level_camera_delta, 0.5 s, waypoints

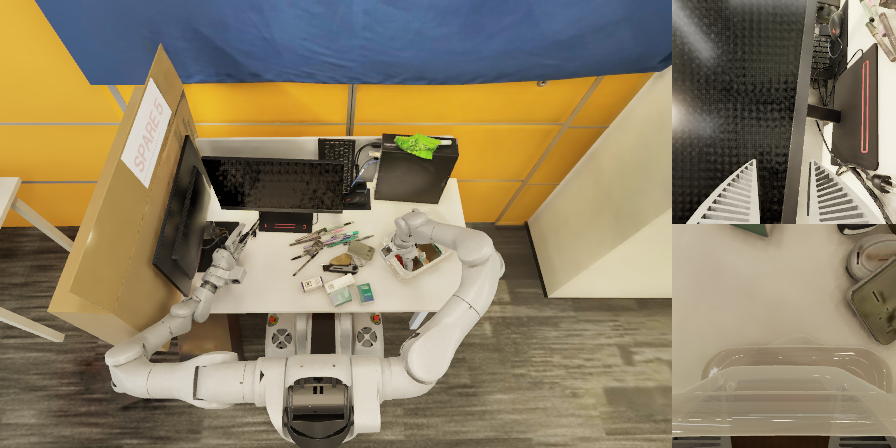R 267 1442 647, 6 100 5, -51 -1 86, 103. L -332 1325 714, 37 7 93, 14 98 -13, 48. Camera 1473, 1 87 49, 100 -1 0

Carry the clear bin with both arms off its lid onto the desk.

R513360501502492502501 L651465436504499558499
